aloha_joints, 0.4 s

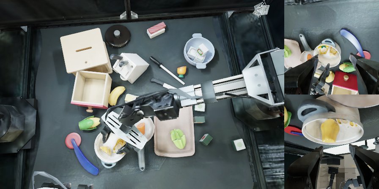R joints 1 26 2 41 37 105, -107 84 88, -42 46 -79, -68 -73 -7, 46. L joints -40 -5 17 10 66 51, -203 161 188, 0 -26 -97, 8 96 -26, 60. Camera -97 -12 714, 24 -3 -97, -9 -100 1
[-0.692, -0.081, 0.303, 0.167, 1.149, 0.895, 0.99, 0.016, 0.456, 0.037, 0.718, 0.647, 1.840, 0.77]

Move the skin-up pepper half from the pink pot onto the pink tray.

[-0.692, -0.081, 0.303, 0.167, 1.149, 0.895, 0.99, 0.015, 0.457, 0.023, 0.724, 0.641, 1.833, 0.76]
